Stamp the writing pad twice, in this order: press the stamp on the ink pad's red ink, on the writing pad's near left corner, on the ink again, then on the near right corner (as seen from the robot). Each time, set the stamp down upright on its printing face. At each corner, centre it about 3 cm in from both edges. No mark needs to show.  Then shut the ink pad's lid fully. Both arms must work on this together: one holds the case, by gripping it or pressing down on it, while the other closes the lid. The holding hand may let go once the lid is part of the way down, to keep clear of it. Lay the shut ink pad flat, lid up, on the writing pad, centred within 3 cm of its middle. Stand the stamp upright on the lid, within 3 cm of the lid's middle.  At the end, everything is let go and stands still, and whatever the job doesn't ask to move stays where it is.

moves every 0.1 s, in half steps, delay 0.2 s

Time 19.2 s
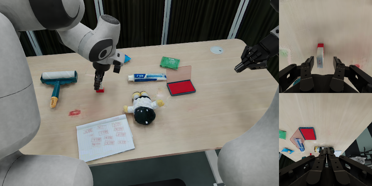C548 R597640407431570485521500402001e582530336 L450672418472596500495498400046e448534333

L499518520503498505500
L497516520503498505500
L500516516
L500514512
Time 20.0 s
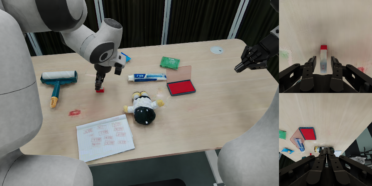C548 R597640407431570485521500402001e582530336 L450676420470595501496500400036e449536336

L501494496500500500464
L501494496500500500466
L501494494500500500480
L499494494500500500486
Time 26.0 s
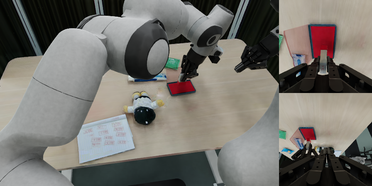C548 R597640407431570485521499402001e582530336 L548666422469595497519503402014e489564342

L514532502492496497490
L514532504494496497490
L514532502494496497490
L514534502494496497490
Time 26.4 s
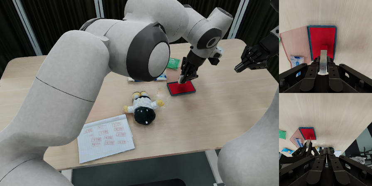C548 R597640407431570485521499402001e582530336 L548669422469595497519503402014e490566343

L514532502494496497490
L514532504494498497490
L514528504494498497490
L514526504495498495490
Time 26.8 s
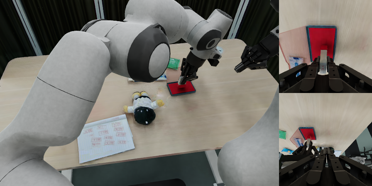C548 R597640407431570485521499402001e582530336 L548670422469595496520502402014e490567343

L514524504495498495490
L514522504495498495490
L514522504495498495490
L511520508
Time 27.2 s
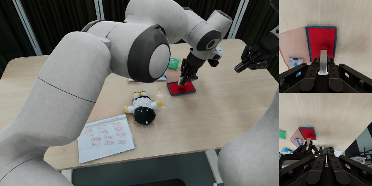C548 R597640407431570485521499402001e582530336 L548671422469595496520502402014e490568343

L511512510
L509504509
L505504507
L503504505
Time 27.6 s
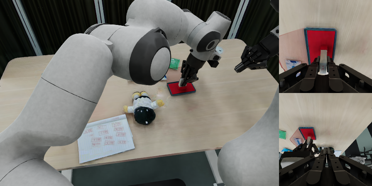C548 R597640407431570485521499402001e582530336 L549673422470595494522500402014e491570344

L503504505
L504504503
L502504502
L502504502
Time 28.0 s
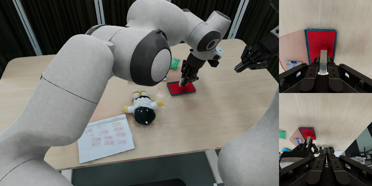C548 R597640407431570485521499402001e582530336 L549673422470595493521500402014e491571344

L502504500
L502504500
L500494500
L500486500
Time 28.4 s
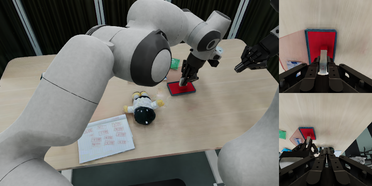C548 R597640407431570485521499402001e582530336 L549673422470595493521500402014e491571344

L500458500
L500432500
L493398495
L484370488
L460364468
L440370449
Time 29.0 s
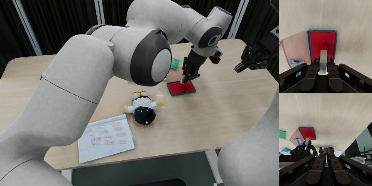C548 R597640407431570485521499402001e582530336 L551668423471596493521499402014e491570343

L417402430
L397434413497498506490
L391458410
L390474406
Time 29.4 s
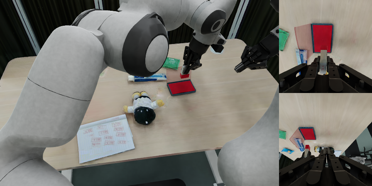C548 R597640407431570485521499402001e582530336 L547653421471596494521500402014e487559340

L390480404
L391482402
L409480415502496498490
L409478415
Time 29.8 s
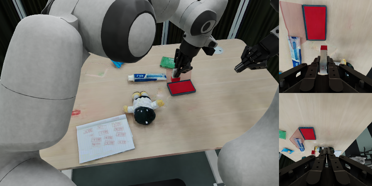C548 R597640407431570485521499402001e582530336 L536651412470595492521498402014e480546334

L409478415
L402480409
L414482419
L411482415
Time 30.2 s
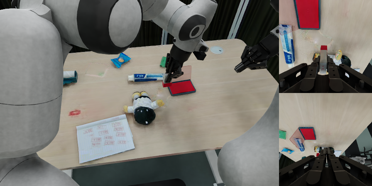C548 R597640407431570485521499402001e582530336 L526651404470595491522498402014e474537329

L409482413
L402484408504498501490
L414484419
L411484417
